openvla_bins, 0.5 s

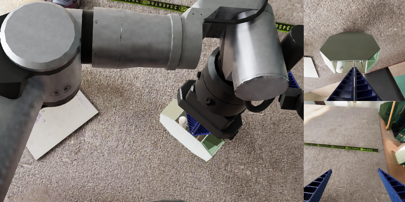R 306 -45 690, 7 -63 77, 100 7 -3, 103. L 83 57 730, -14 42 90, 75 63 -18, 4. Camera 860, 0 -27 -96

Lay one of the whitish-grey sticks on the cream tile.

128 128 128 128 128 128 255 125 113 63 128 128 128 0
